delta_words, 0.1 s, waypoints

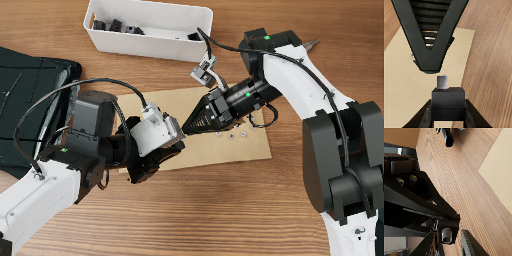R -18 769 355, -85 41 -33, 29 88 37, 22. L -53 784 326, 73 60 33, 38 4 -92, 25. Camera 910, -2 91 42, 100 2 0

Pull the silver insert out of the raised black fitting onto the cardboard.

R left 4 down 4 near 10 tipnear 2 cw 1 open 1 L right 0 tipaway 0 close 25
